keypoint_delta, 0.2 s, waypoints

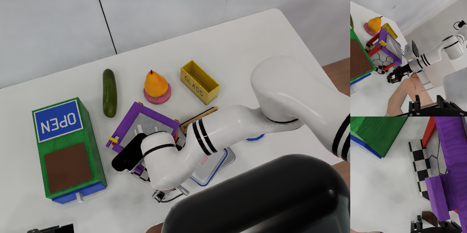R -20 754 123, 0 100 0, 64 0 77, 41. L -201 543 6, 88 37 29, 46 -81 -37, 42. Camera 767, 0 91 41, 100 0 0

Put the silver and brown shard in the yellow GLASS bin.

R500498500497500497503500504 L500500500502497499498504502
